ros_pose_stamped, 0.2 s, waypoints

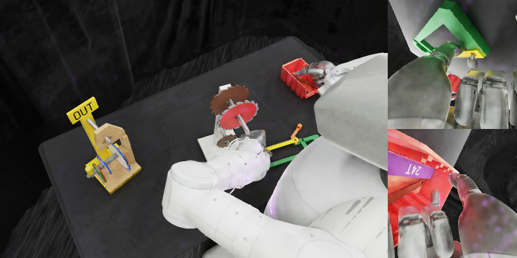R 499 -459 72, 69 39 -60, -14 90 42, 30, tips -46 -76 198, -43 -113 199, -24 -78 98, -3 -82 92, 18 -87 80. L 343 -134 15, -17 -44 -88, 95 -31 -3, 16, tips -43 80 194, -41 101 193, -25 75 101, -5 78 96, 15 81 86. Camera 65 416 960, 44 -35 -83, -61 -80 1
right_pose: {position: {x: 0.4992, y: -0.4592, z: 0.0720}, orientation: {x: 0.017, y: 0.895, z: 0.226, w: 0.384}}
right_gripper: {position: 0.0296}
right_thumb: {thumb_x: -0.0456, thumb_y: -0.0761, thumb_z: 0.1983}
right_index: {index_x: -0.0432, index_y: -0.1133, index_z: 0.1985}
right_middle: {middle_x: -0.0235, middle_y: -0.0777, middle_z: 0.0980}
right_ring: {ring_x: -0.0026, ring_y: -0.0816, ring_z: 0.0916}
right_little: {little_x: 0.0176, little_y: -0.0866, little_z: 0.0802}
left_pose: {position: {x: 0.3434, y: -0.1344, z: 0.0146}, orientation: {x: 0.784, y: 0.571, z: -0.205, w: 0.131}}
left_gripper: {position: 0.0156}
left_thumb: {thumb_x: -0.0428, thumb_y: 0.0796, thumb_z: 0.1945}
left_index: {index_x: -0.0414, index_y: 0.1010, index_z: 0.1928}
left_middle: {middle_x: -0.0255, middle_y: 0.0751, middle_z: 0.1006}
left_ring: {ring_x: -0.0051, ring_y: 0.0775, ring_z: 0.0961}
left_little: {little_x: 0.0152, little_y: 0.0805, little_z: 0.0857}

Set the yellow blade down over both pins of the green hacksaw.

right_pose: {position: {x: 0.4992, y: -0.4592, z: 0.0835}, orientation: {x: 0.017, y: 0.895, z: 0.226, w: 0.384}}
right_gripper: {position: 0.0324}
right_thumb: {thumb_x: -0.0455, thumb_y: -0.0764, thumb_z: 0.1982}
left_pose: {position: {x: 0.3433, y: -0.1345, z: 0.0146}, orientation: {x: 0.783, y: 0.574, z: -0.201, w: 0.131}}
left_gripper: {position: 0.0236}
left_thumb: {thumb_x: -0.0441, thumb_y: 0.0770, thumb_z: 0.1957}
left_index: {index_x: -0.0428, index_y: 0.1057, index_z: 0.1949}
left_ring: {ring_x: -0.0052, ring_y: 0.0776, ring_z: 0.0960}
